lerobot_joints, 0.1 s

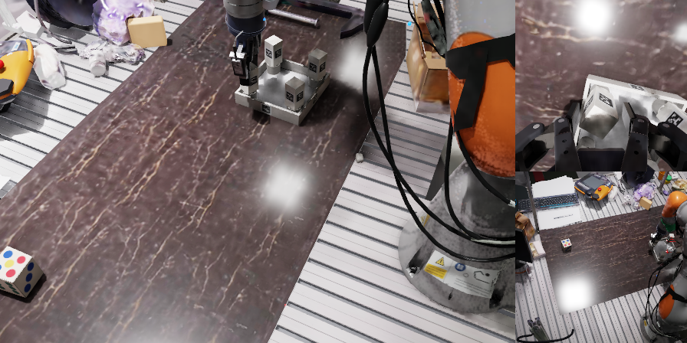R joints -26 37 5 -90 -4 53 -30, 519 -212 76, 0 -1 -100, 18 -98 1, 55. Camera 94 541 756, 31 -57 -76, -89 -45 -3
{"j1.pos": -25.6, "j2.pos": 37.0, "j3.pos": 4.9, "j4.pos": -90.2, "j5.pos": -3.9, "j6.pos": 52.9, "j7.pos": -29.9, "grip.pos": 63}

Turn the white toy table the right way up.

{"j1.pos": -29.5, "j2.pos": 37.2, "j3.pos": 10.5, "j4.pos": -90.4, "j5.pos": -8.1, "j6.pos": 52.9, "j7.pos": -51.3, "grip.pos": 64}
